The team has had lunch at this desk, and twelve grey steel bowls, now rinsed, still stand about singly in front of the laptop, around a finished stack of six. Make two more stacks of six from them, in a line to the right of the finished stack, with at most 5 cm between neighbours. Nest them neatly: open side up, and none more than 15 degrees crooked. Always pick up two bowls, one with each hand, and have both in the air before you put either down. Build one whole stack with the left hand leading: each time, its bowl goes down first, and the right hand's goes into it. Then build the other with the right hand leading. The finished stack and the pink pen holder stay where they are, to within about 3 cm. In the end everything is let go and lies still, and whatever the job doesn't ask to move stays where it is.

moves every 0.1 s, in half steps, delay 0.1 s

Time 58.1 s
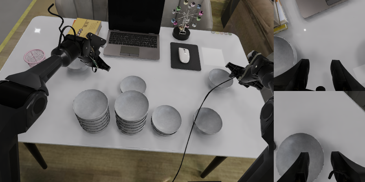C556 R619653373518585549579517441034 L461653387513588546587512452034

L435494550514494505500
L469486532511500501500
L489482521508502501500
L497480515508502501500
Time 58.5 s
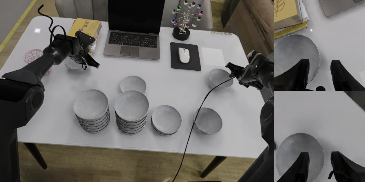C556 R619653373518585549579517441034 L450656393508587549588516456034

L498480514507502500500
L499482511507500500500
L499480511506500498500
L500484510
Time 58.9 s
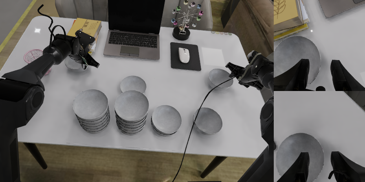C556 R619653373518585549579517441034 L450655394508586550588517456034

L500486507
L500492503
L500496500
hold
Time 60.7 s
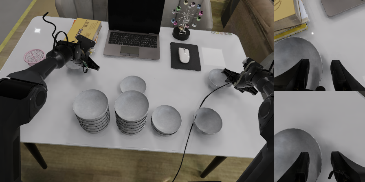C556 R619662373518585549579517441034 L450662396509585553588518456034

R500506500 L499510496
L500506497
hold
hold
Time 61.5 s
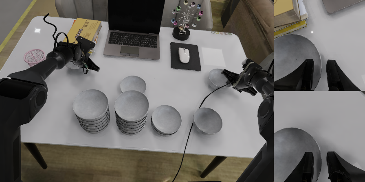C556 R619664373518585549579517441013 L450664395508585552589517457014

R500500500500500500495 L500500500500500500494
R500500500500500500495 L499500498500500500494
R500498500500500500495 L499500498500500500494
R495488496501502502495 L502490493
R487478493504504505495 L503482488499498498494
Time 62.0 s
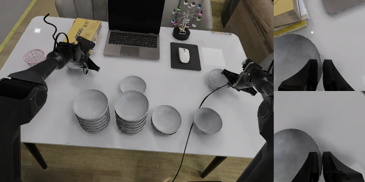C556 R619664373518585549579517441006 L450664396508585552589517458007

R466454478507506510495 L516458475499498496494
R447430467511508511495 L530434464
R430422458511504511495 L550420457502506496494
R419428454509498508495 L563420454503512498494
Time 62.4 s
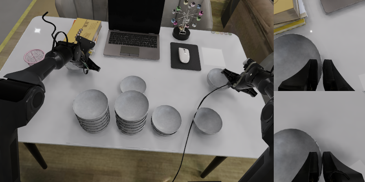C556 R614658369516585550577521440006 L452659392509585551590515458007

R431454460504494505495 L555442463502512499494
R447474470501494504495 L541462471500508500494
R472488484 L522482483
R485494491 L508490491
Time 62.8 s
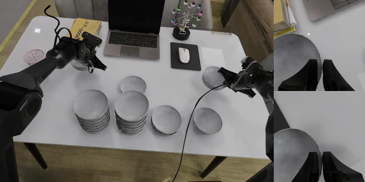C556 R604650363512584552578525443006 L460651387513585552587515454007

R492498496 L502492496
R494498499 L500492497
R494498499 L500490497
R494498499 L500490497
R494498499 L502492499
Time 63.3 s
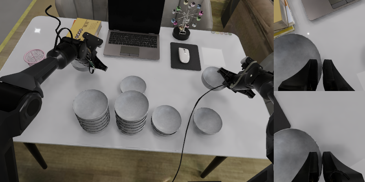C556 R603650363511584552578525443006 L460650386513585551587515453007

L502494499
L503496500
L503498500
hold
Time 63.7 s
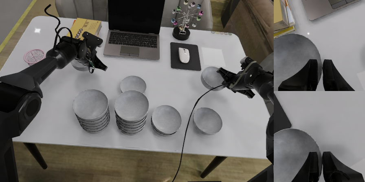C556 R602649362511584552578525443006 L461650385513585551587515453007

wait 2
R487496493500498500495 L509494495502502499494
R474492482499494498495 L515490491500504500494
R434484457497486500495 L540482474499510498494
R404476438497478500495 L561478458499514498494
R375474417498470497495 L590474441498522497494
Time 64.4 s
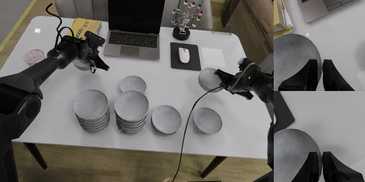C556 R596647358509584553580525446006 L464647384515585551586515451007

R360476406498464497495 L609470429496526495494
R353482401500458497495 L617470423495528494494
R355486400500456497495 L621470417495530494494
R372500409500456497495 L619474416498532494494
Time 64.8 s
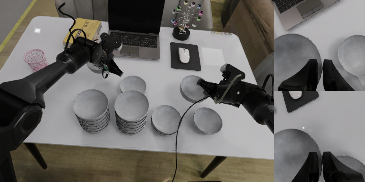C556 R572640343498583556590526465006 L482640373523584549578513439007

R388510420500460497495 L621476415499536496494
R418534439496466495495 L607484426500534497494
R441550457494470492495 L593490434503532500494
R467556477493476488495 L566494454503524500494
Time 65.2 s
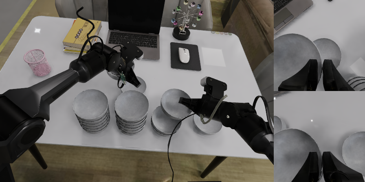C556 R552641328485582555596526488006 L502636358534584543564513424007

R479556489492478486495 L548494471504518499494
R489550496493482488495 L526496488502510499494
R494550499492486486495 L513496497502506499494
R498546501491490489495 L508498501
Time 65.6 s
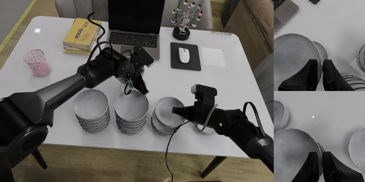C556 R550645326484583553597522496006 L507635355537583542558514420007

R498542501493492490495 L507500502
R501536502492494493495 L508500501
R502532503492496493495 L507500502
R502528503492496493495 L506500501
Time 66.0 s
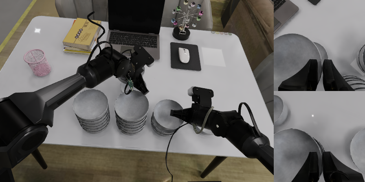C556 R549647325484584552598520499006 L508635355537583542558514420007

R502526503494498495495 L506504501
R502526503494498495495 L503504500
R502526503494498495495 L501504502
R504520502494498495495 L501506502
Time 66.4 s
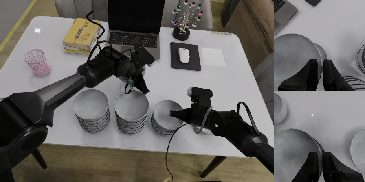C556 R549649325484584551598519499006 L508634355538583542558514419007

R503512500 L501504502
R501504502
hold
hold
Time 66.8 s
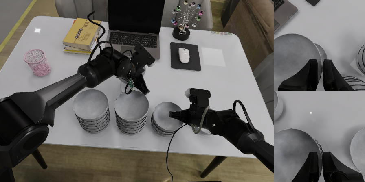C556 R549651325486586549599517500006 L508635355538583541558514419007

hold
hold
hold
hold
hold
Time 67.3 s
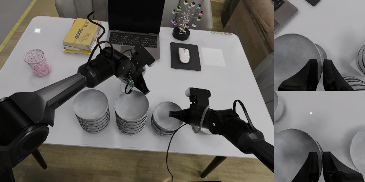C556 R549650326485586550599517500006 L508635355538583541558514419007

hold
R500502497498502501529
R500502497498502501529
R506492498501506504521 L513500490503504500494
R510484497503512508500 L524498482504510502494
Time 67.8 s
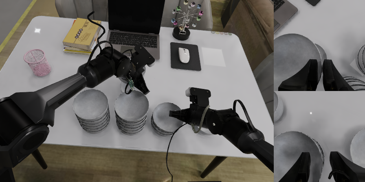C556 R549650326486586549599517499032 L508635355538583541557514419007

R528470496503524513500 L556496455508524504494
R541460494505534519500 L581492435513536507494
R567472489499544518500 L600490408518544507494
R586486484495548514500 L609488389520548507494
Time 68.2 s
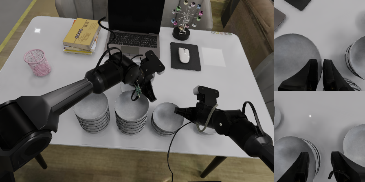C556 R554647326487584552597522487034 L518634346542582538546517413007

R617512475485554507500 L597494377516544505494
R640532468477556503500 L582498371511538504494
R639542464473554501500 L555512387504526505494
R629546464473546501500 L536522406498516504494
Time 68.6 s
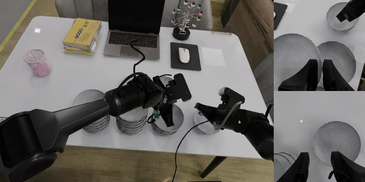C556 R573647323500588548587524457034 L535635326549581532522524405007

R594536471480534500500 L517532434494506502494
R566526477484522499500 L507538454492500503494
R533516484490512500500 L501538472492496503494
R514510489493506500500 L498536481492494503494
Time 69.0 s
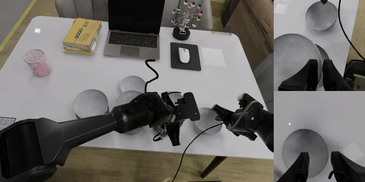C556 R588652319509592539577519439034 L539639314549583526516521404007

R504508489 L496536488494494505494
R503508490 L494534492494494505494
R501508492 L494530495496496505494
R501508492 L495524496
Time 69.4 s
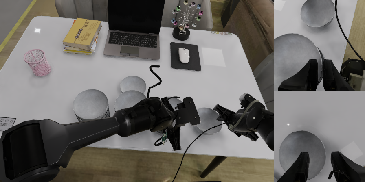C556 R590653319509592538576518438034 L540643312548584525518518403007

R501506492 L494518499
R500504493 L494514499
R499502496 L494512499
R499502496 L492512499
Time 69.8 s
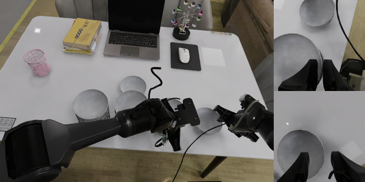C556 R590653318509593537576517437034 L540644312547585524519517403007

L492512499
L494510499
L497504500
hold
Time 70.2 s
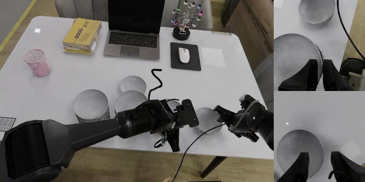C556 R590653318509593537576517437034 L539645311546585524519517403007

hold
hold
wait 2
L498498501500498500528
L498498501499498498528
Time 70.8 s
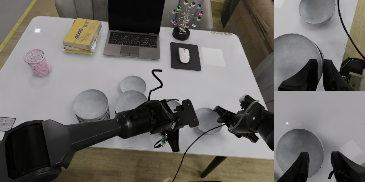C556 R590653318509593536576517437034 L539645311546585525519518403015

L496486505496494495519
L495474509491488492500
L484454528486476485500
L473438544480466480500
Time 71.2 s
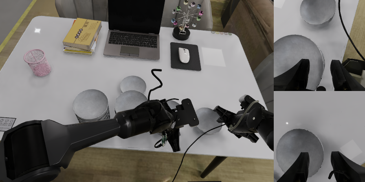C556 R590653318509593536576517437034 L539644312548584525524515404034

L454442581479456479500
L440450609480450480500
L424472634479444483500
L413488645479440486500
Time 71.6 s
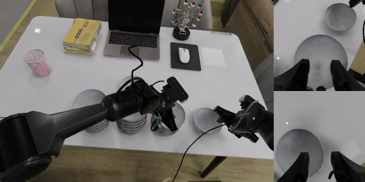C556 R590653318509593536576517437034 L531637326549582529546505411034

L401510644475436484500
L395532639471432482500
L388554629472436484500
L386564621476440485500
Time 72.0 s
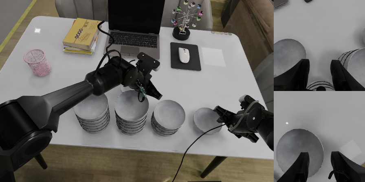C556 R590653318509593536576517437034 L514639349543583537574491434034

L392566606484450492500
L395570590489456496500
L422556563490470497500
L445540543494480499500
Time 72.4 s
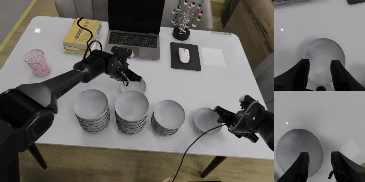C556 R590653318509593536576517437034 L496650367534584541589484458034

L473520521496490498500
L489506509498494497500
L495500504
hold
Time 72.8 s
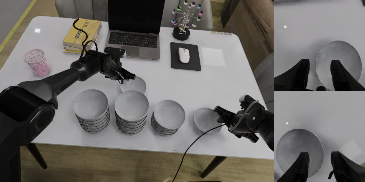C556 R590653318509593536576517437034 L491654370532585542592484464034

hold
R498510501 L498510501
R498520501 L501518502
R498540501 L500542503
R499558506501502502500 L498560501499496498500
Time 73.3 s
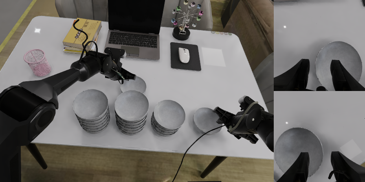C556 R590655317509593536576517437034 L492656371532585542592483464034

R499556506 L497558500
R498546507 L498546501
R499526508 L500522500
R499512508 L500508500
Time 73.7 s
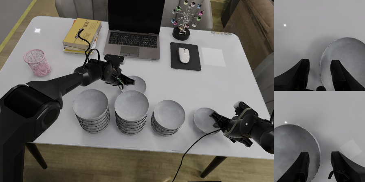C556 R590663317509593535576517437034 L491664371531585542593482467034

R498506507
R499506506
R499506506
R498506504
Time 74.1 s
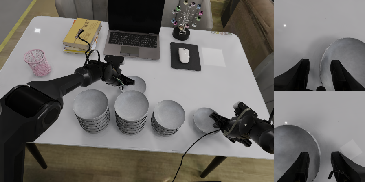C556 R590663317509593536576517437034 L491664371532585543593482467034

R498504504
hold
hold
hold
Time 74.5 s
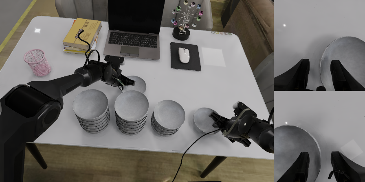C556 R590664318509593536576517437034 L491665371532585542592482466034

hold
R500500500500500500467 L500498500500500500467
R500500500500500500467 L500498500500500500467
R500500500500500500481 L500498500500500500482
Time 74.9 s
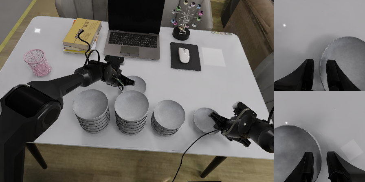C556 R589664318509593536576517437013 L491665371532585542592482466014

L500498500500500500493
L501498502500500500493
L501498502500500500493
R497486502 L506486498
R492472506503500500496 L512474493499502498493
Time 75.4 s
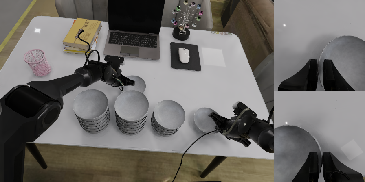C556 R589664318509593536576517437006 L491665371532585542592482466008

R483440513505498504496 L526442485499506496493
R477410520510496503496 L540410480501508494493
R479412519508496501496 L543408480502508493493
R483430513507498502496 L538422481502506493493
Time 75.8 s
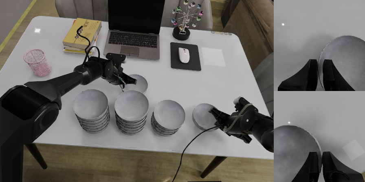C556 R586654320506592539576521438006 L495656368534585540591481463008

R492458506 L521454489
R498476504 L512474493
R500484503 L508484497
R501484504 L509484498
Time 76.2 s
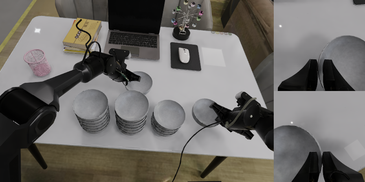C556 R585651320505592539576522439006 L497652367536585539590480462008

R502484503 L507484500
R502484503 L507482500
R502488503 L507484500
R502494503 L504490499
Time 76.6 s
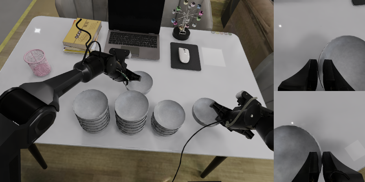C556 R584650321505592540576522439006 L497651367536584540590479462008

R503496500 L503496500
hold
hold
hold
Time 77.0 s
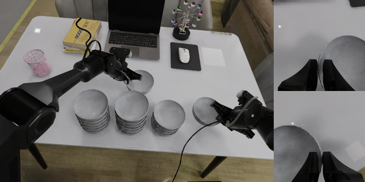C556 R585649321505591540576522439006 L498650367537584540590479462008

hold
R495488504
R490474507501498502496
R471440512505494504496
R455412514507488502496
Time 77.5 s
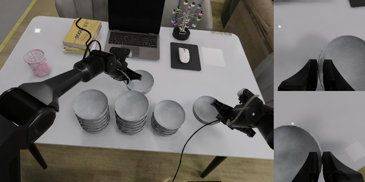C556 R584645322505591541577523440006 L498650367537584540590479462008

R434408513505480504496
R422416510504472502496
R402444504500460500496
R390464501499452498496
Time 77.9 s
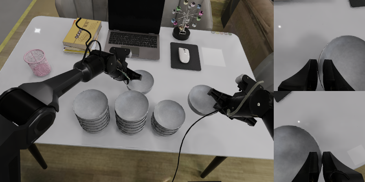C556 R574632324499590545583526450006 L498650367537584540590479462008

R388492498499450498496
R394510496499450498496
R419528497496458495496
R439542499494464495496
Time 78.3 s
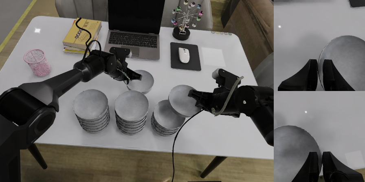C556 R557629324488590543594524475006 L498650367537584540590479462008

R460550500492474493496
R473552501492480493496
R483544501495484494496
R487538500495486494496
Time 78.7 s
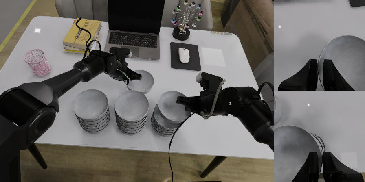C556 R550634323486592538597520487006 L498650367537584540590479462008

R490532500496490495496
R493528500496492495496
R496522501498494497496
R497516500
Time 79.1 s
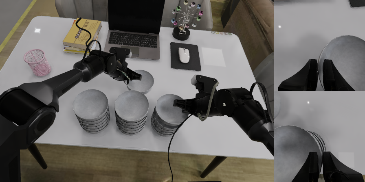C556 R549638323486592536598518491006 L498650367537584540590479462008

R497514500
R496514498
R497514500
R497510500
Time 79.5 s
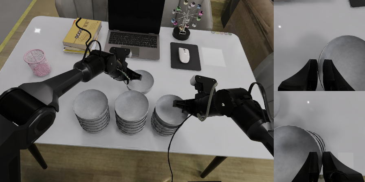C556 R549638323486592536598518492006 L498650367537584540590479462008

R499506498
hold
hold
hold
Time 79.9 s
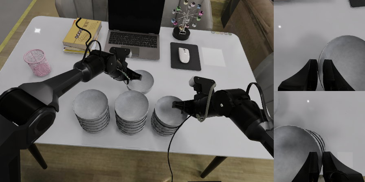C556 R549639323486593535598517493006 L498650367537584540590479462008

hold
R500498500500500500530 L506486495502502499493
R501496502501500502530 L513472490
R509482498508500501521 L533432477501508494493
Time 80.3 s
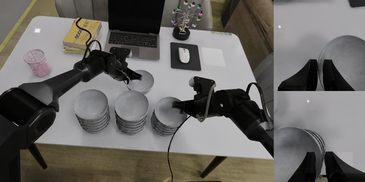C556 R549640323486593535598517493022 L498650367537584540590479462008

R515466496516500501500 L550394464503512490493
R548432483535502496500 L567372446504518489493
R575404473553504490500 L576370431506522488493
R598392463561506478500 L581400412502530493493
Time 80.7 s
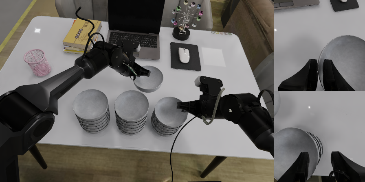C556 R553633322487588545598517496034 L507635362542582539586477454008

R610392459566508467500 L582428399500538497493
R590418469551508468500 L578466395497544500493
R567440479538508474500 L574490393498546501493
R536468495521504484500 L560512414498542504493
